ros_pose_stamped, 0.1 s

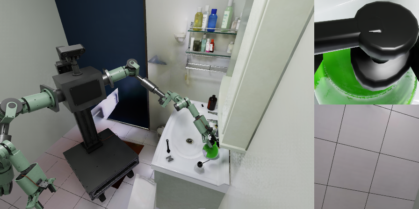R 507 -447 103, 29 3 -96, 63 -76 16, 75. L 903 442 114, 71 2 -71, 3 -100 1, 55. Base. Camera 1150 -342 927, -58 59 -56, 71 70 0
right_pose: {position: {x: 0.5070, y: -0.4471, z: 0.1030}, orientation: {x: 0.928, y: 0.343, z: 0.140, w: 0.037}}
right_gripper: {position: 0.0754}
left_pose: {position: {x: 0.9030, y: 0.4417, z: 0.1138}, orientation: {x: -0.923, y: -0.017, z: -0.384, w: 0.004}}
left_gripper: {position: 0.0546}
base: {forward: 0.0000, left: 0.0000, turn_left: 0.000}

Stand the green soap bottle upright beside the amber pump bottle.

left_pose: {position: {x: 0.9030, y: 0.4418, z: 0.1178}, orientation: {x: -0.923, y: -0.017, z: -0.384, w: 0.004}}
left_gripper: {position: 0.0137}
